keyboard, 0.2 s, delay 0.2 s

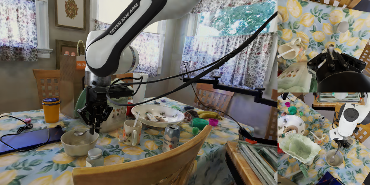R -140 281 557, -4 100 -2, -73 -4 -68, 17. Camera 408, 2 22 97, 100 -8 0

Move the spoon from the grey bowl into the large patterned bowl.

> r1 x17
